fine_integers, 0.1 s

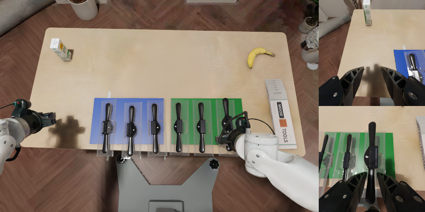R 425 -214 85, 35 2 -94, 6 -100 0, 24. L 450 470 140, 50 3 -86, 6 -100 0, 42. Camera 293 32 854, 29 3 -96, 7 -100 -1
42532,-21435,8545,-30782,-860,-5491,2368,44964,47047,13963,-30177,-953,-8152,4189

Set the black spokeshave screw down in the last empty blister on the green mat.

42479,-21690,7694,-30967,-786,-5529,0,44983,47049,13994,-30172,-946,-8158,4234
